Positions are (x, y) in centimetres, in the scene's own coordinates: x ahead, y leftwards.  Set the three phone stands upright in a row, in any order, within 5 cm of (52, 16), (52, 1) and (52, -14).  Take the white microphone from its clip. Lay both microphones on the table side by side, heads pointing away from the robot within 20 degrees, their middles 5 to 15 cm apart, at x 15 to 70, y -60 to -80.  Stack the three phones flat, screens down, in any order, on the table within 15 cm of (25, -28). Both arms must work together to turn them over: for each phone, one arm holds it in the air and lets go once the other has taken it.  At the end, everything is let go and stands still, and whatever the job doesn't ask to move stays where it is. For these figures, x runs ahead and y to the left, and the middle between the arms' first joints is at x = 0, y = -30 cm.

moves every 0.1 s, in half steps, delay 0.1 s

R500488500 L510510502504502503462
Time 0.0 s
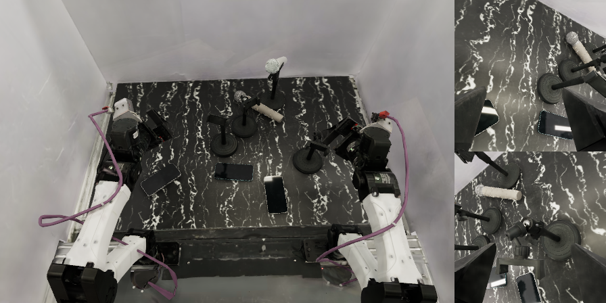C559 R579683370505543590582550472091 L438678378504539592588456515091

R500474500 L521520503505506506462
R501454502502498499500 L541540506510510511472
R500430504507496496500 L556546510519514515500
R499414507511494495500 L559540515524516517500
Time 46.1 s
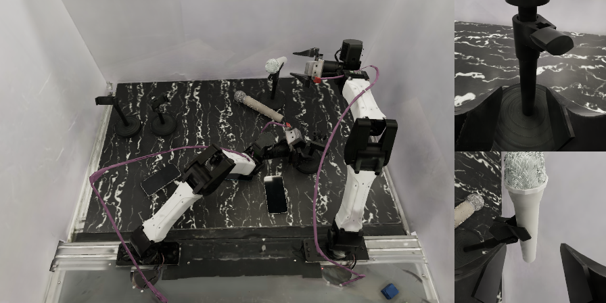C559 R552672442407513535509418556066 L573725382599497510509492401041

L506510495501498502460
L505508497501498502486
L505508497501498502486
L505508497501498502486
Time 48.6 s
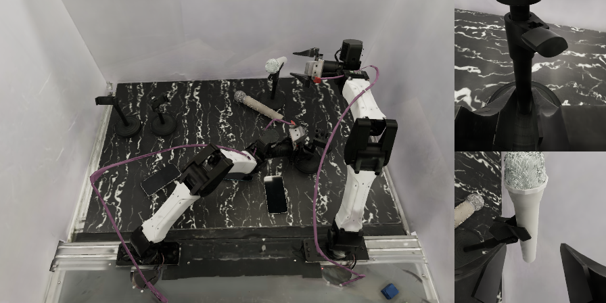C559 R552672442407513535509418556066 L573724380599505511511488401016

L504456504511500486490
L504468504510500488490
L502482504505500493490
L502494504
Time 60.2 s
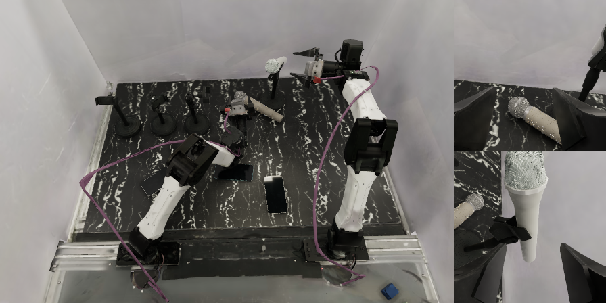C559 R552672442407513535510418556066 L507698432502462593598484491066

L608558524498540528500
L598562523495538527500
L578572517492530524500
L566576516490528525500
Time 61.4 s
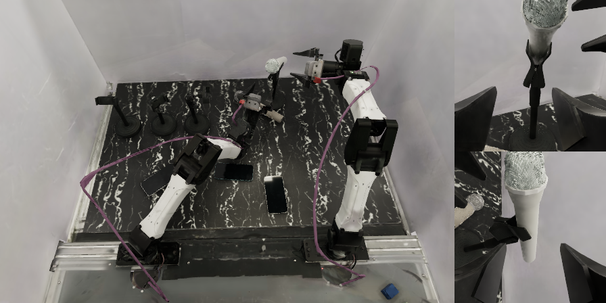C559 R552672442407513535510418556066 L528690435534448579591497459066

L530586521484512517500
L523588520481508516500
L519590520478506515500
L516590519478504515500
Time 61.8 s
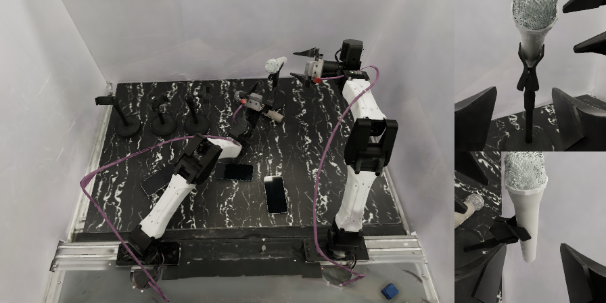C559 R552672442407513535510418556066 L530690435537447577590499456066

L514588520478504515500
L514588520480504514500
L513582518481502512500
L509564513485502510500
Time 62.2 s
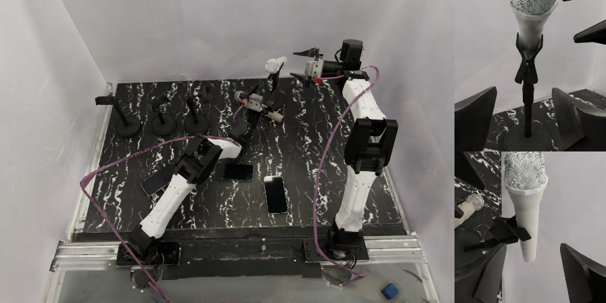C559 R552672442407513535510418556066 L531697437540452578589500455066

L506534508490500507500
L504502503
L500486500
L499482498
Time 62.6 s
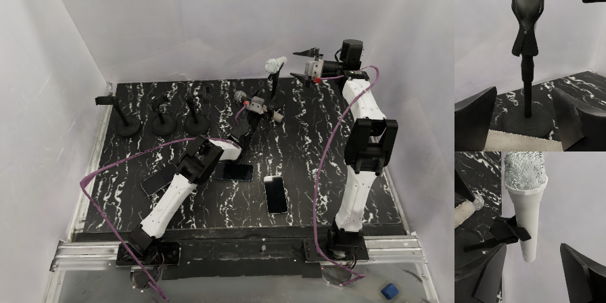C559 R552672442407513535510418556066 L532704438542459581589501454066

L499480498
L499480498
L499480498
L499482498
L499484498
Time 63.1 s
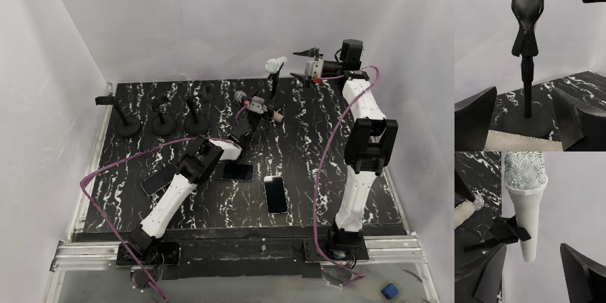C559 R552672442407513535510418556066 L532703438542458581589500454066

L499484498
L499486498
L497486499
L497486499
R494504501 L498482501
R487506502501500497500 L500476504500500496500
R471512505 L505464515
R459518507503498496500 L511456526
R449520514 L517458539
R452520520 L518474545
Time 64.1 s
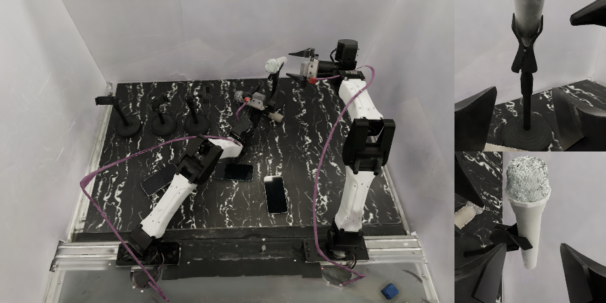C559 R546672441407514534507417556066 L533694440540453579589499454066

R462522523 L516506546490500503500
R473524527 L517546543486502507500
R481528529 L519584542479502512500
R480534528494504501500 L521594539479502512500
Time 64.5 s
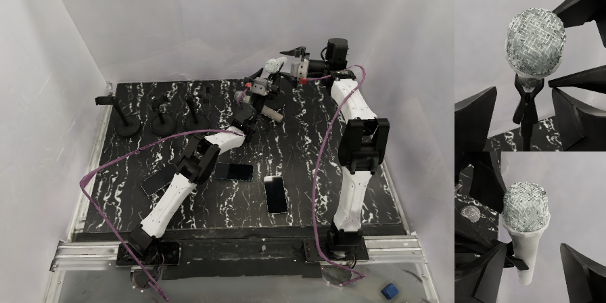C559 R540672442407514534507416554066 L535682445537448577589497455066

R479530526 L519584533482502513500
R481520525 L517570530485502510500
R487518522 L513562522487502509500
R488518521 L513558522487502509500
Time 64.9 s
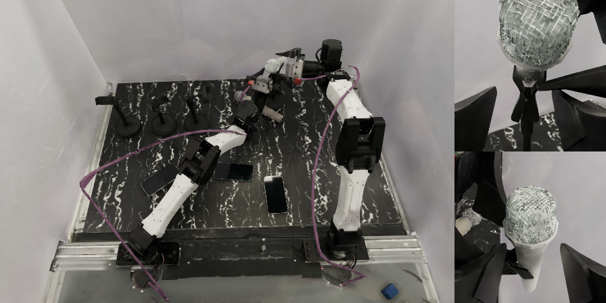C559 R537673444407514534507416554066 L537684448538451578589498455066

R486522521 L513558522488502508500
R487526520 L512560521488502508500
R488528517 L511562517488502508500
R490532516494500501500 L508564512488504508500
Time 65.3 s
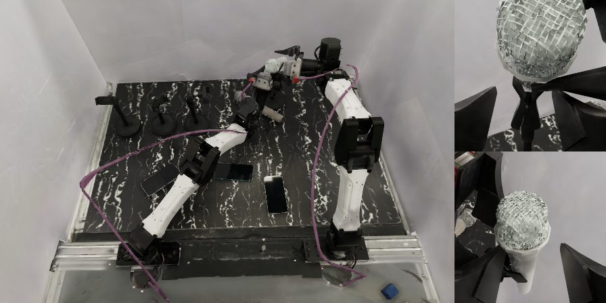C559 R536672445407514535507415553066 L537684450538452579589498455066

R494530514494500501500 L509560509490504507500
R496528515 L508558507491504504500
R496524511 L508556507491504504500
R499518507 L510548502493504504500
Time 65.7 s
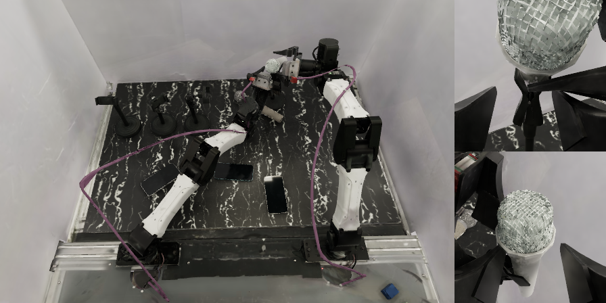C559 R535676446407514535507417555066 L537688451539455580590498455066

R499504503 L507532501495504503500
R500490500 L504518500
R502484499 L501510502
R502486499 L501510502
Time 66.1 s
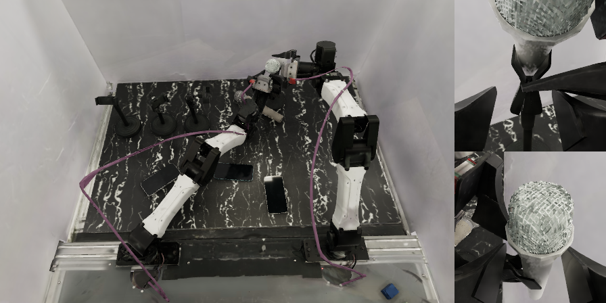C559 R535678446407515534507418557066 L538690451541456580589498454066

R502486499 L501510502
R502486499 L501510502
R502486499 L501510502
R502488499 L499510503
R502490499 L499508503
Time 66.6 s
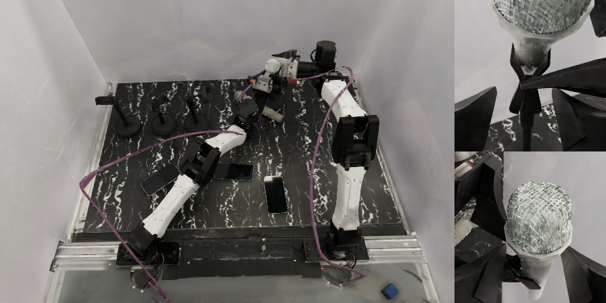C559 R535678447407515534508418556066 L538691451541457580588498453066

R502490499 L498504501
R502490499
R502490499
R502492499 L498496501
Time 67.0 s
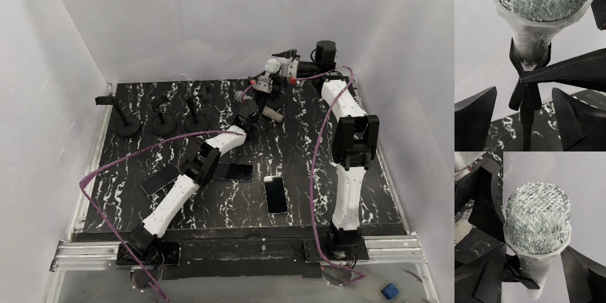C559 R535677447407515534508418556066 L538692451541457580588498453066

R502492499 L498496501
R502494499 L498496501
R502494499 L498496501
R502494499 L498496501
R502494499 L498496501
R502494499
R502494499
R502494499
R502494499
R502494499
R502496499
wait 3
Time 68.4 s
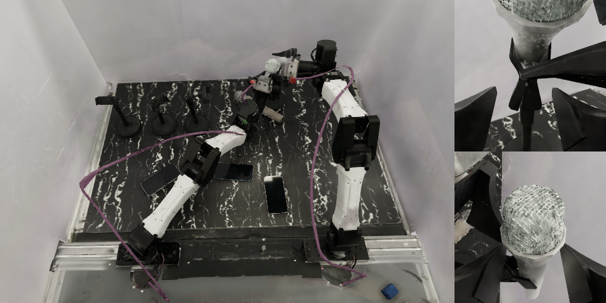C559 R535676446407515534508417556066 L538692451541457580588498453066

hold
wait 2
R500502500500500500490 L501500497500500500490
R500502500500500500490 L501500497500500500490
R500502500500500500460 L502500499500500500483
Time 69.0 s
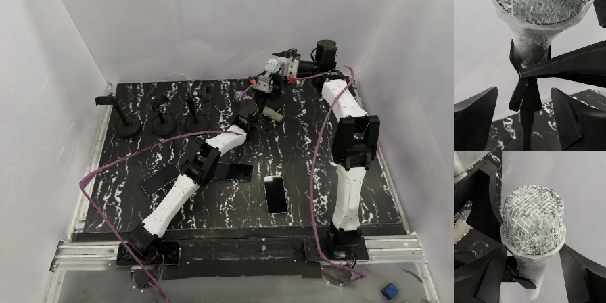C559 R535676446407515534508417555057 L538692451541457580588498453057

R500502500500500500460 L500500500500500500490
R500502500500500500460 L500500500500500500493
R500502500500500500463
R500502500500500500463
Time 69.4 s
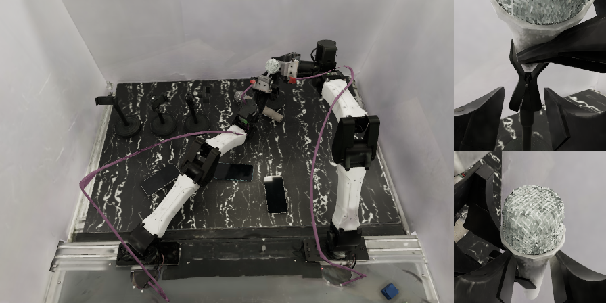C559 R535676446407515535508417555038 L538692451541457580588498453047

R500502500500500500463
L500500500500500500460
L500500500500500500460
L498500501502498499466
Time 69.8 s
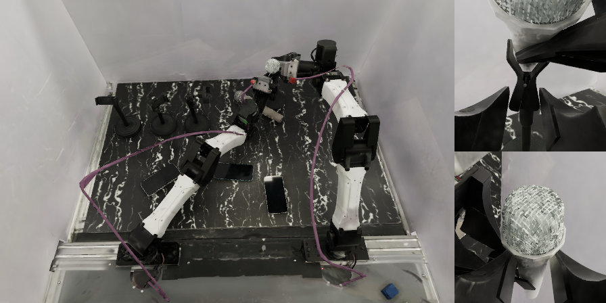C559 R535676447407515535508417555038 L539692451542458580588499453024

L497496499502498499477
L497496499502498499477
L496496500502498499477
R497500495 L497500499
R496498491 L497504499
R491492482 L497502499
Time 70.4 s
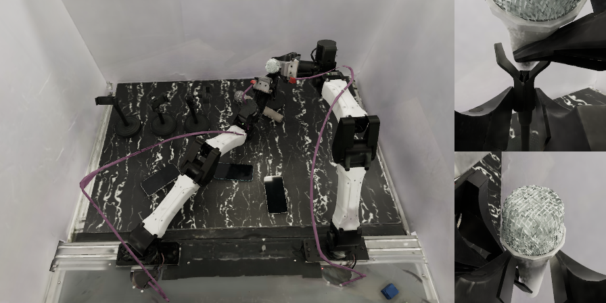C559 R535676447407515535508417555038 L539692451542458580588499453024

R488484472 L496502500
R483476466 L496502500
R478466460 L496502502
R475448463498492501490 L493502504
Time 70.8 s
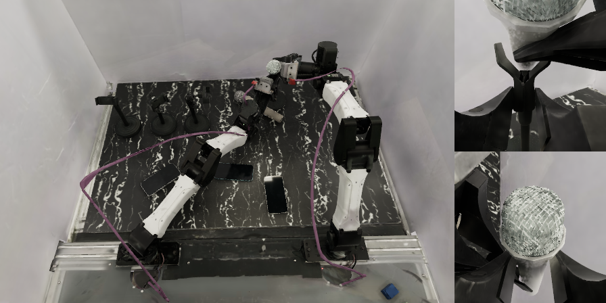C559 R536676445409516539509417555038 L540692450543457580588499452025

R472434467499490503490 L490502507
R471432470499488503490 L488502508
R471422474502488504490 L488502508
R474416479504486504490 L488502508
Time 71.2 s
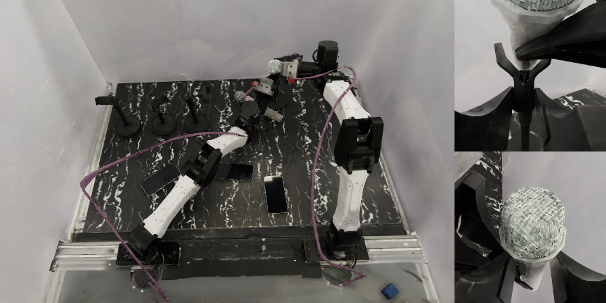C559 R536675445410519540509419558038 L540692449542456579588498452025

R476412483507486505490 L489506510
R479414488512486505490 L492512511
R479422490512486505490 L494524514492498506490
R480428492514486506490 L495534513490498507490
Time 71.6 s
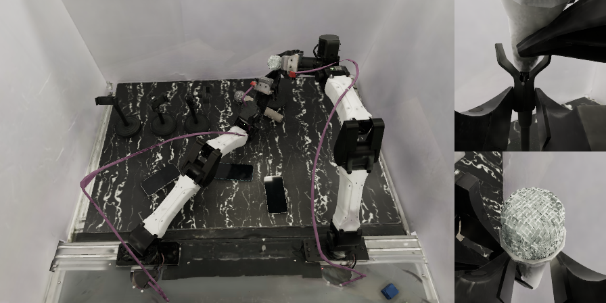C559 R536671444410520539509421561038 L540688448541452577588497452025

R481426494516486505490 L495536513490498507490
R481420494519486506490 L497534513490498507490
R485420496519488506490 L497524508494498505490
R487466497506490504490 L508502494
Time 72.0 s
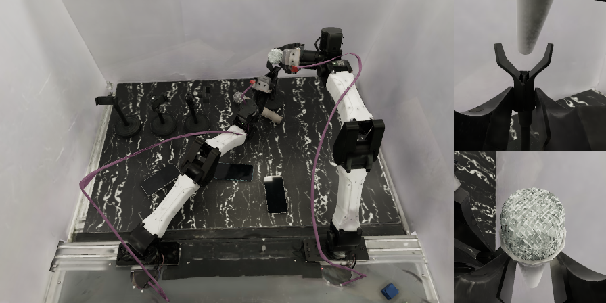C559 R535660444409515538508416554038 L536692453540457581589498455025

R491502500496494502490 L522500482
R492512502494494501490 L528498480502506499490
R492520502492496502490 L524498481502506499490
R492524502492496502490 L521498483502506499490
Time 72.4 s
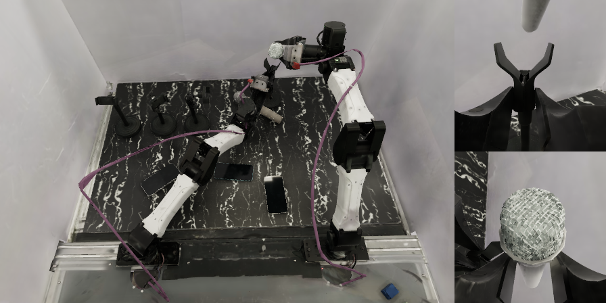C559 R535657444408514537508415552038 L535693453539458582590498456025

R493526504492496502490 L519500484
R493524504492496502490 L518498487502506499490
R494524505491498500490 L516498488
R496522506493498499490 L515498490
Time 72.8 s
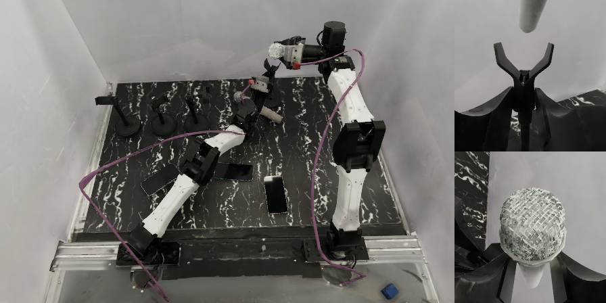C559 R534658444407514535508416553038 L535693453539457582590499457025

R497512504 L513498491
L513498491
R498494496 L512500492
R498492496 L511498495
